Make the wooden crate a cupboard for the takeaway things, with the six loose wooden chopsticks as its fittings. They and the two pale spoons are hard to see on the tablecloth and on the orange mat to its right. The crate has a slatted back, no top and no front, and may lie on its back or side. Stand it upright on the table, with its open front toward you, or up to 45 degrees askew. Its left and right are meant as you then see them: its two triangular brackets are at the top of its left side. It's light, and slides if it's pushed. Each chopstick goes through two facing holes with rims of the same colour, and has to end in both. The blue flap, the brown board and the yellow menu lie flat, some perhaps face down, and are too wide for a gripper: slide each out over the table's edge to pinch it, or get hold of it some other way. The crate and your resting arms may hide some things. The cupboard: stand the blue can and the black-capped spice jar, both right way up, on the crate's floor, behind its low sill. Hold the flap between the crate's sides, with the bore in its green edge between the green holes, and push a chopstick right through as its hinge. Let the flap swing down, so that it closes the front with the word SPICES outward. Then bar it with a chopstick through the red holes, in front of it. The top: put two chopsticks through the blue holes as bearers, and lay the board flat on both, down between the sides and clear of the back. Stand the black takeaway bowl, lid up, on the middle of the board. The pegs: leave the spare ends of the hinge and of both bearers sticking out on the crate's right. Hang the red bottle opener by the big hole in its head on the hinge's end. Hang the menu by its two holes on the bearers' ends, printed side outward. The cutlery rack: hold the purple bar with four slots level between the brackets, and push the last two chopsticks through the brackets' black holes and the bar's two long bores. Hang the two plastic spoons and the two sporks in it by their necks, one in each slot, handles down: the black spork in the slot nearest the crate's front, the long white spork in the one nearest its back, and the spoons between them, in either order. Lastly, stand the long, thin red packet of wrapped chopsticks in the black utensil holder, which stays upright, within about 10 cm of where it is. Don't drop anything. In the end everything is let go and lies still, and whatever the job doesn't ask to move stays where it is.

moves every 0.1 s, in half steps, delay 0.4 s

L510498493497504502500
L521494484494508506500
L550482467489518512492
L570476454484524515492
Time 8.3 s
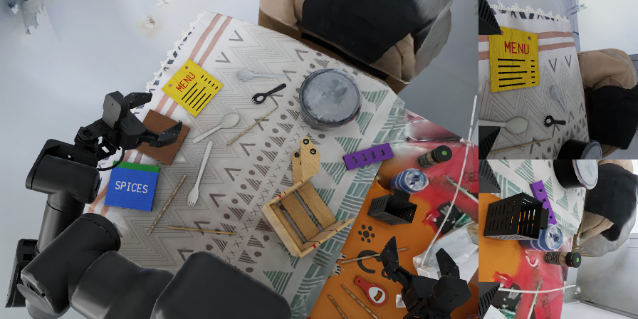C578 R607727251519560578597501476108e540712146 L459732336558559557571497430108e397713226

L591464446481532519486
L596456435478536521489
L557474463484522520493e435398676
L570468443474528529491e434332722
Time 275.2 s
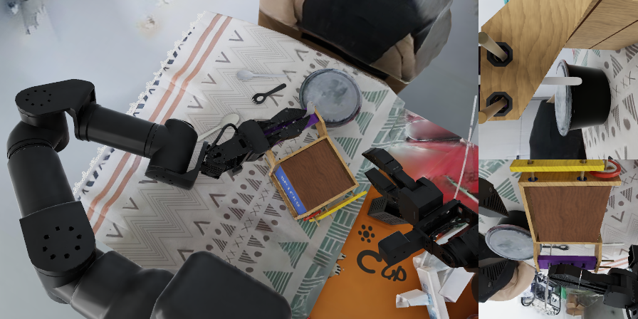C578 R574701292463565567469424557056e611649166 L543709322586523546453500588012e407675306

L498500501500500500511
L498500501500498500508
hold
L479490490
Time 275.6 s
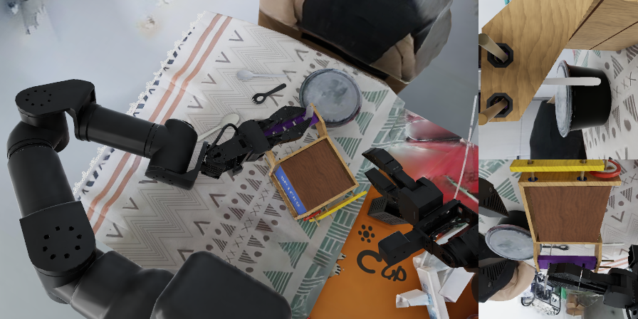C578 R574701292463565567469424557056e611649166 L543709321586522546453501588026e407675306

L460482478
L455482479
L463484479
L473490484
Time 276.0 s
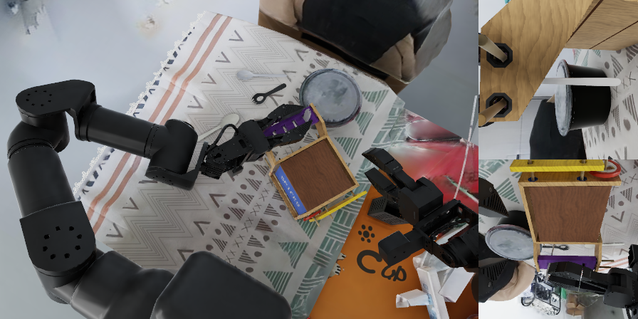C578 R574701292463565567469424557056e611649166 L542708321586522546453500588033e405674305

L483494489
L491498497
L494500499
hold
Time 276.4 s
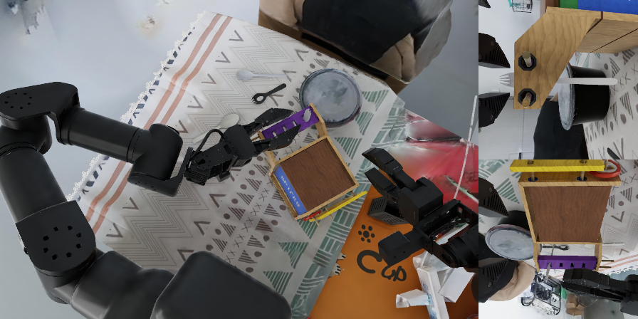C578 R574701292463565567469424557056e611649166 L534705317586522546452500588033e399672303

hold
hold
hold
hold
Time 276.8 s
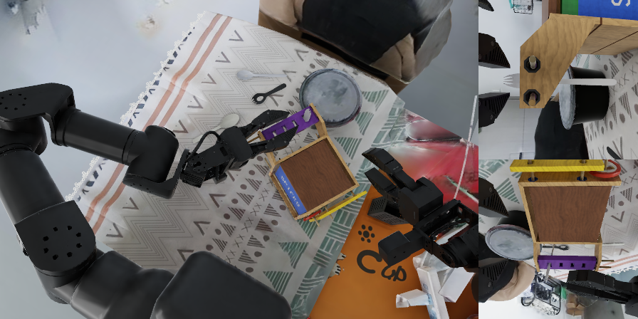C578 R574701292463565567469424557056e611649166 L533704316586522546452500588033e398670303

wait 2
L499494506500504507500
L498490508499506513500
L499462524499512524500
L496452531498518537500
L488438551501516545500
L479450552496516553500
L461478547490512554495
L443508544487504554495
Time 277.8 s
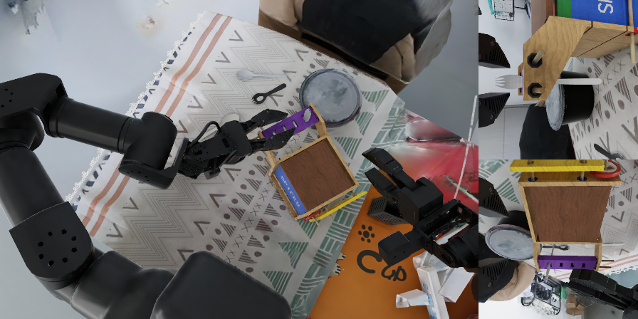C578 R574701292463565567469424557056e611649166 L531703318583542537461496592033e400662305

L429542534482498557495
L424558530480496558500
L421574522478490555500e575484516
L423582517476484551500e570492512
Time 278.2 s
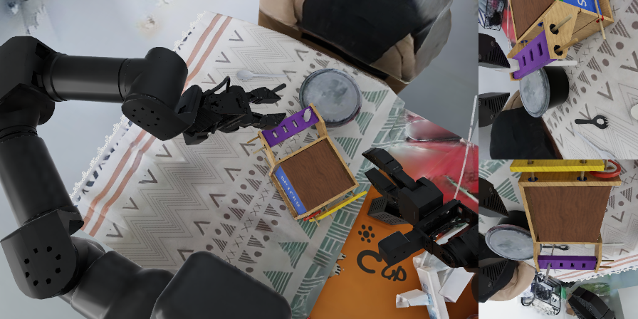C578 R574701292463565567469424557056e611649166 L522702325561575524473491596031e411649311

L423596507475480550500
L422602505477478549500
L420606502476476547500
L421606499476474547500
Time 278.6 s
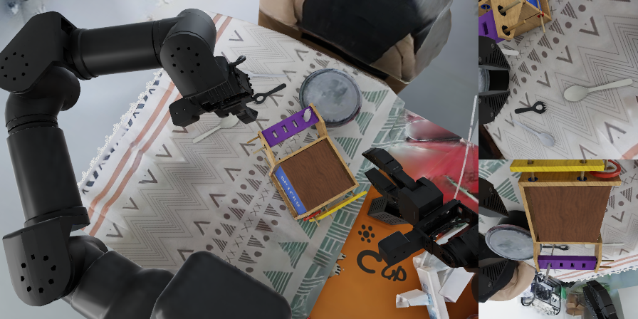C578 R574701292463565567469424557056e611649166 L506717328526596512470497595028e425644315

L436596501482480535495
L455582501487486525495
L478558500493492512500e537524495
L494542499e521510496
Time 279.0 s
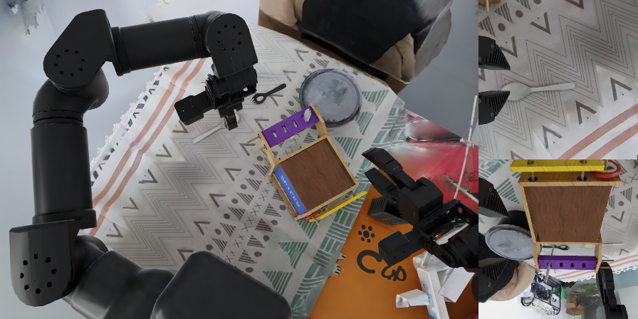C578 R574701292463565567469424557056e611649166 L491737327492600495456501590028e439647316

L499522503
L502514499
L503508498
L504502500e509494499
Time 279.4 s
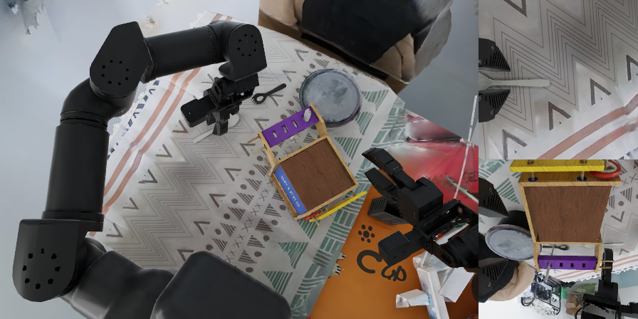C578 R574701292463565567469424557056e611649166 L485750328483598489450501586024e447653315

L504498500e509492499
L500496504
hold
hold
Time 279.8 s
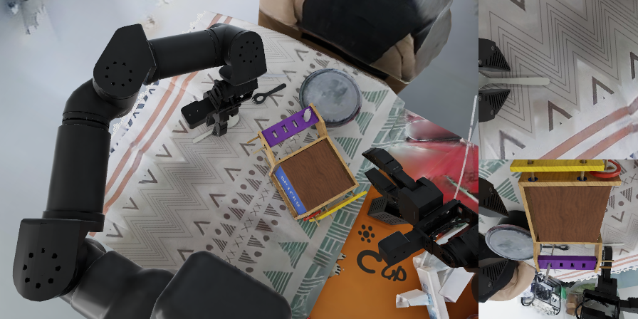C578 R574701292463565567469424557056e611649166 L485752327483598489449501586024e448654315

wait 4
L499502498
L496506500501500502500
L496510500
L497514499
L498516497e507490500
L501514497e509486499
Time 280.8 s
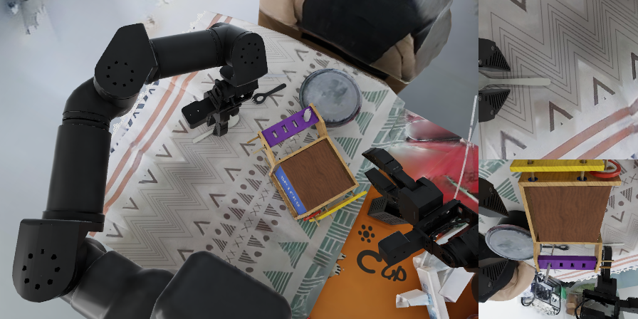C578 R574701292463565567469424557056e611649166 L485752328482598490450500587024e448653315

L495510503
L496510500
L499508498
L499508498
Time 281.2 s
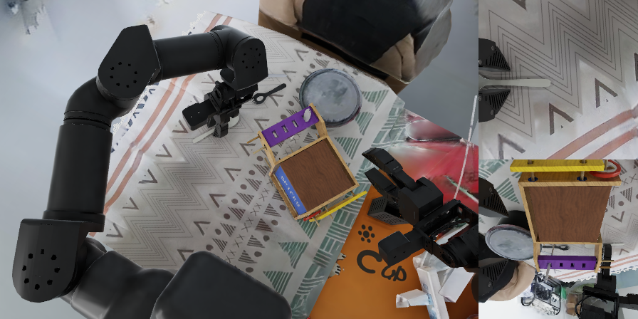C578 R574701292463565567469424557056e611649166 L485755327482598489450500586024e449653315

L499508498e506486498
L499508498e509484499
L495506503
L496508500
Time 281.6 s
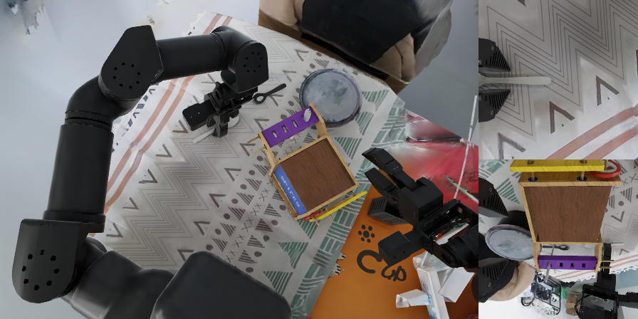C578 R574701292463565567469424557056e611649166 L485756328482598490450500587024e450652314

L499508498
L498508497
L498508497
L499508498e506488498
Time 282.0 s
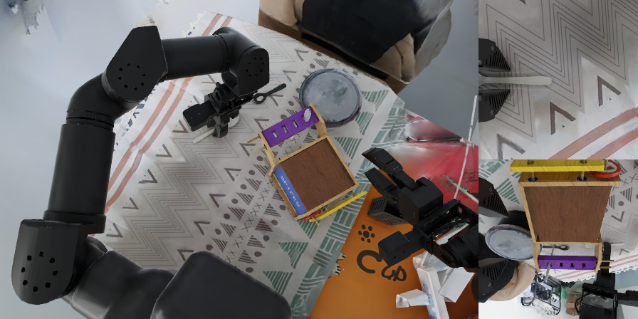C578 R574701292463565567469424557056e611649166 L485757328482598490450500586024e451651314

L500500500
hold
hold
hold
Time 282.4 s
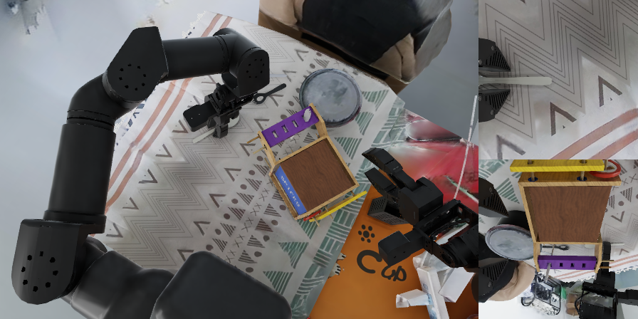C578 R574701292463565567469424557056e611649166 L485758328482598489450500586024e452651314

L501502497499500498476
L501502497499500498476
L498502501500500500484
L498502501500500500491
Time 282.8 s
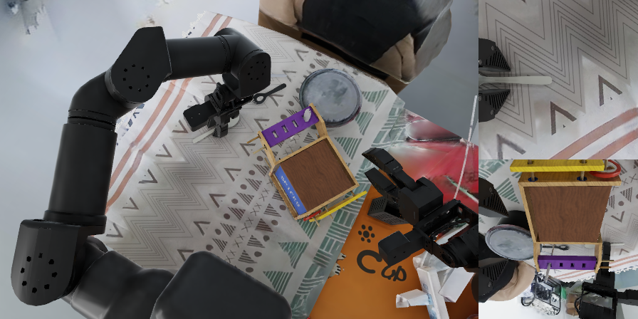C578 R574701292463565567469424557056e611649166 L485758328482598490450500587024e453649314

L498502501500500500491
L498502501500500500491
L498482501
L498464501
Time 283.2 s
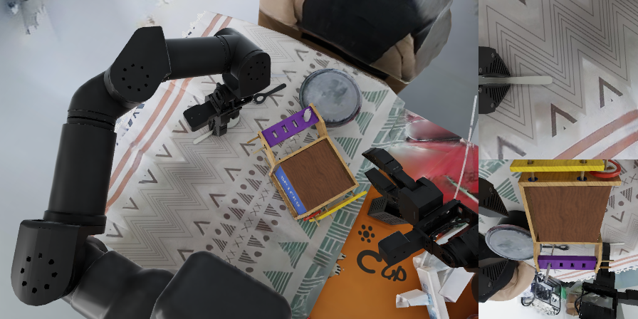C578 R574701292463565567469424557056e611649166 L485757327483598489450501587009e452648314

L497436502
L497418502
L499446506
L499482506
L494502499
L496502500
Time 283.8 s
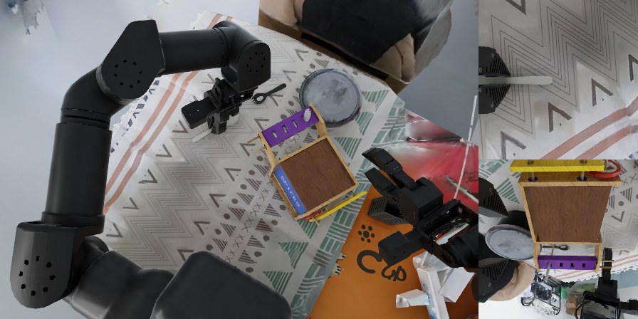C578 R574701292463565567469424557056e611649166 L485746327483598489450501586009e451644314

L496502500
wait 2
L503490501502498496491
L508478505505500492491
L524446511511500481491
L535422513518500472491
L546396516521502463491
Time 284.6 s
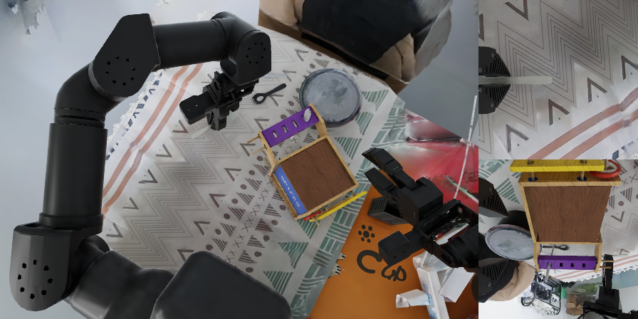C578 R574701292463565567469424557056e611649166 L485743327484598490450501586009e447639314

L552386514525504458491
L554380517526502455491
L554384513524502456491
L558392508526502455491
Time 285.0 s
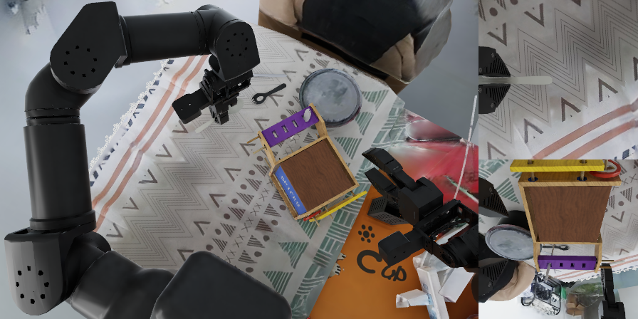C578 R574701292463565567469424557056e611649166 L491730330501600500449500586009e434632313

L561402499527502454491
L567418485529502453491
L572428475531504452491e435546485
L577446460529504450491e447558489
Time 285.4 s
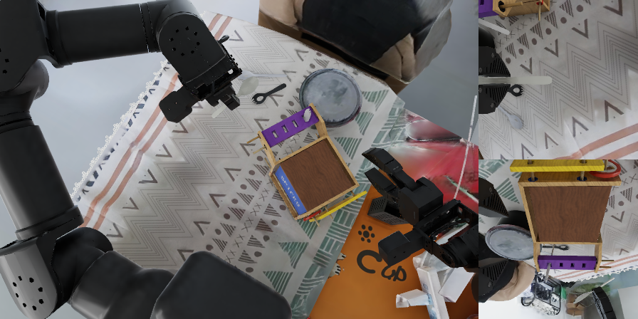C578 R574701292463565567469424557056e611649166 L502707334533593518450501587009e415628309

L580462451528504448491
L581476438527504449491
L581480433527504449491
L563504440519504459491
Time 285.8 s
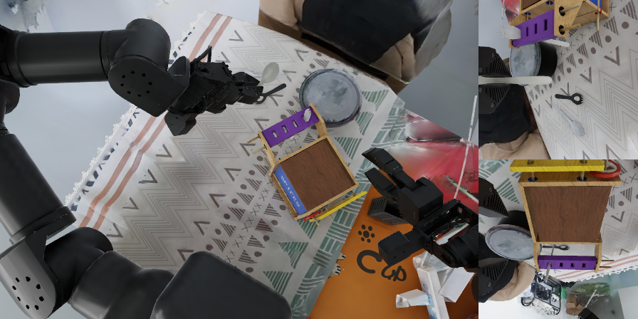C578 R574701292463565567469424557056e611649166 L517691332562569538450498587009e403634306

L547526451510504472491
L523540473504502488491
L506546487e509538503
L499532498e500528500
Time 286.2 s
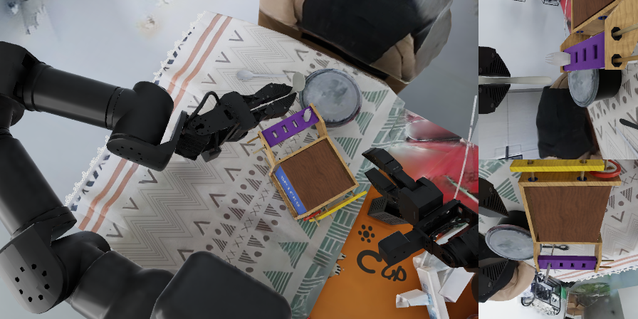C578 R574701292463565567469424557056e611649166 L534684322582532547451498587009e401644307

L499520503
L499506503
hold
hold
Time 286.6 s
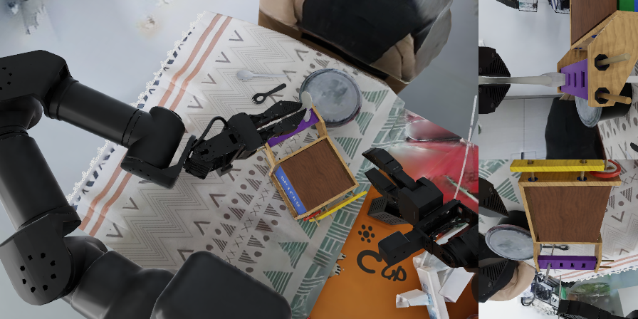C578 R574701292463565567469424557056e611649166 L537691318584527547452499588009e404651309

hold
L500506500
L500512500
L500516500497502499491
L500512500
L498512501
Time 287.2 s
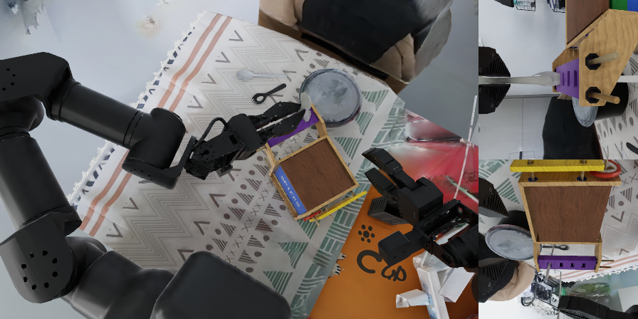C578 R574701292463565567469424557056e611649166 L537692319584526547452499587009e404653309

L498514501
L498516501
L500510500
L500510500
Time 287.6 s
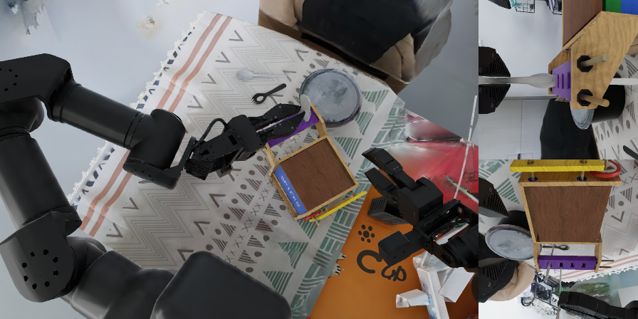C578 R574701292463565567469424557056e611649166 L537694318585526546453500588009e404654309

L501512502
L501516502
L500510500
L500512500
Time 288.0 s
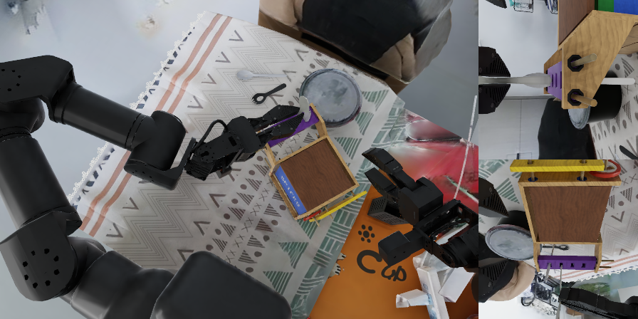C578 R574701292463565567469424557056e611649166 L537696318585526546452500588009e404655309

L500512500
L500516500
L502510499
L502506499
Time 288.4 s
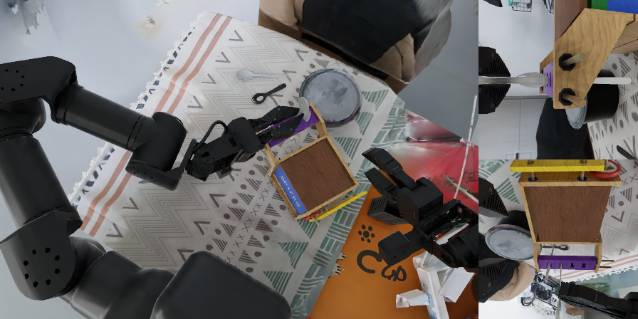C578 R574701292463565567469424557056e611649166 L537698319585526546452500588009e405656309

hold
hold
hold
L498506501
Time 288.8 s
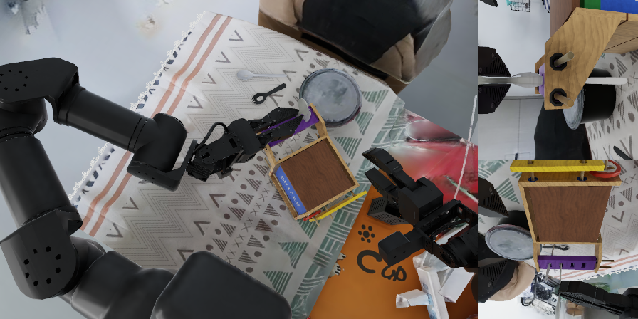C578 R574701292463565567469424557056e611649166 L537700318585527546452500588009e405656309

L500510500
L499524498
L499534498
L497538499
L500534500
L500524500
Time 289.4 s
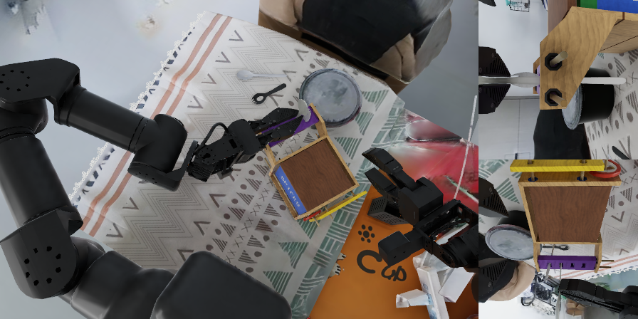C578 R574701292463565567469424557056e611649166 L537702319585526546452500588009e405658309

L499518498
L500508500
hold
hold
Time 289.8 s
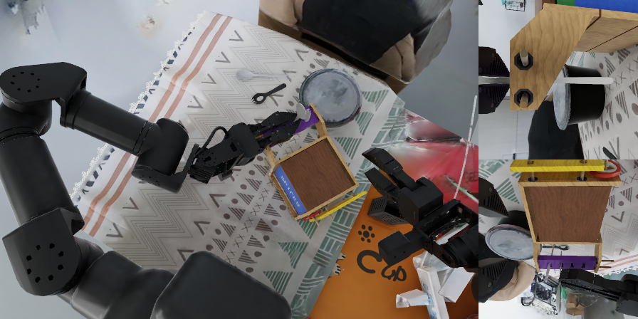C578 R574701292463565567469424557056e611649166 L537708319585527546452500588009e406660309

hold
hold
L500500500501500502504
L500498500
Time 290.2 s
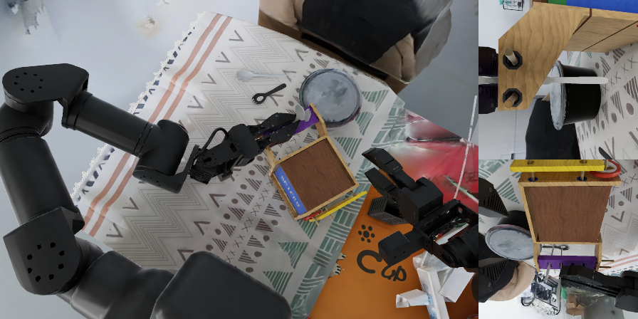C578 R574701292463565567469424557056e611649166 L537709319585527546452500588009e407661309

L500498500500500500514
hold
L500498500500500500510
hold
L500498500500500500512
L500500500500500500511
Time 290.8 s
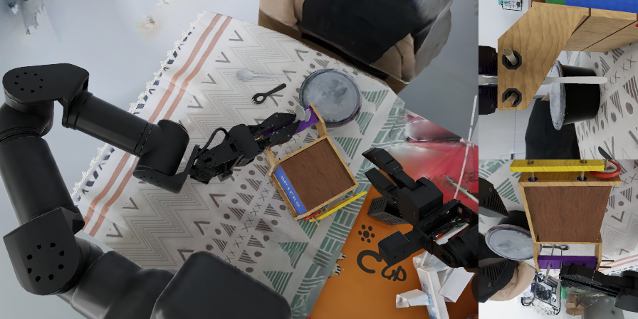C578 R574701292463565567469424557056e611649166 L537709319585527546452499588018e407661309

L500500500500500500519
L500498500500500500514
L499498498500500500511
L500500500500500500505
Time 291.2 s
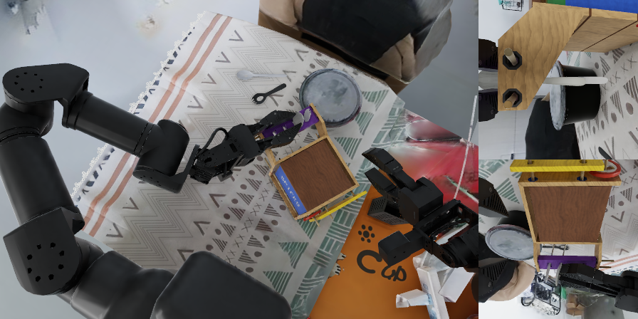C578 R574701292463565567469424557056e611649166 L537709319585527546452499588028e407661309

L481490489
L460478478
L456476476
L464478478
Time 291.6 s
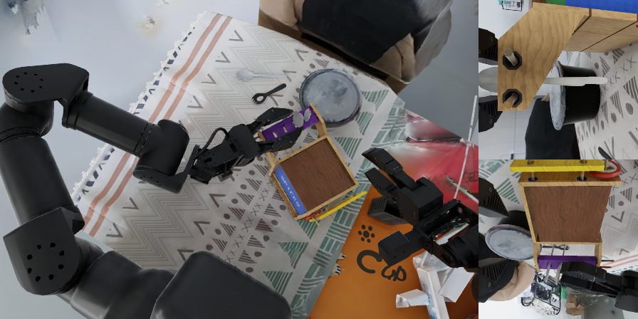C578 R574701292463565567469424557056e611649166 L537709319585527546452499588043e405660309

L476486485
L485490491
L491494497
L497498499
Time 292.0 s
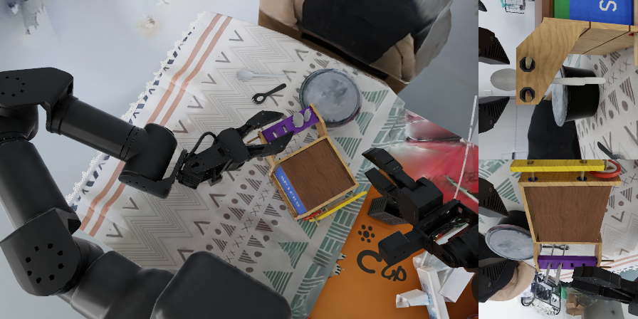C578 R574701292463565567469424557056e611649166 L529706314585527546452500588043e399659306

L500500500
hold
L495496503497496499500
L490494507492490498500
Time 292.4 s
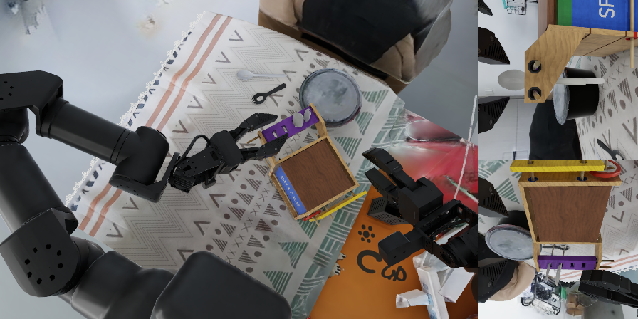C578 R574701292463565567469424557056e611649166 L527704313585527546452500588043e396659304

L478486514480478494500
L468480521470468491500
L459476524463460491500
L454474525457456489500
L455468527458456487495
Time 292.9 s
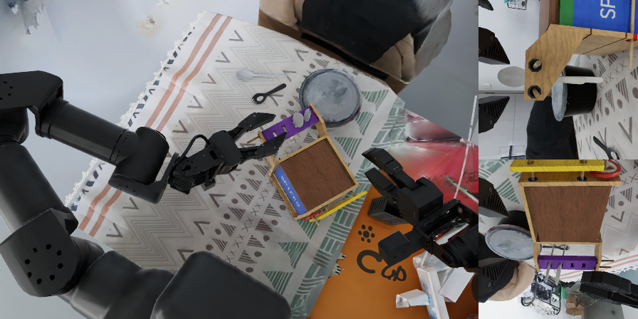C578 R574701292463565567469424557056e611649166 L525704315581530551445507583043e396658304

L455468529458454487495
L456468531459454488494
L457466530459454488500
L464476533460454486500e508498505
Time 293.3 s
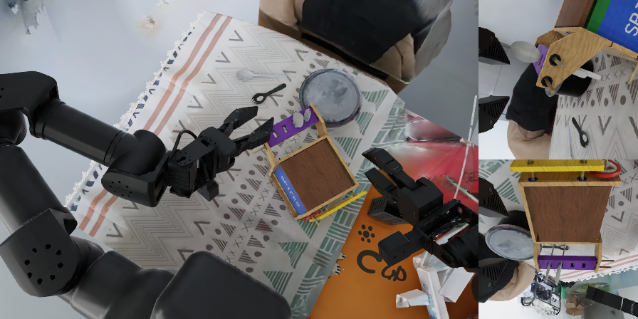C578 R574701292463565567469424557056e611649166 L515700321565543563424533555043e395657304

L471484536460454486500e514504507
L479510542456454488500
L491518549456454488500
L502538554457452489494
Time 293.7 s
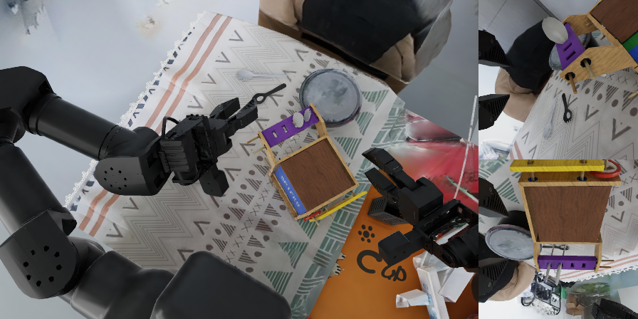C578 R574701292463565567469424557056e611649166 L506696327546559566415551513037e396655305

L510548560457452489494
L520570561456454491494
L526576569457452489500
L530586569455450489500
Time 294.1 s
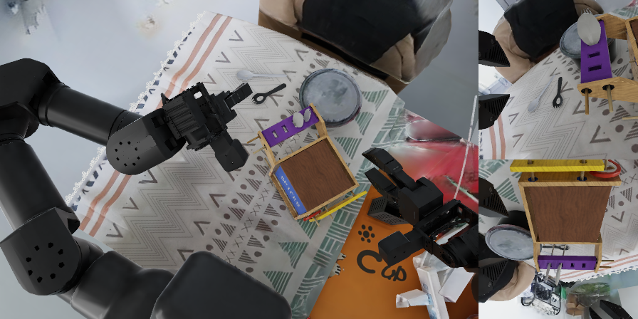C578 R574701292463565567469424557056e611649166 L503700336530577557423555467036e403657308

L530586571455450489500
L531586570455450489500
L530588571456450491500
L529588570456450491494
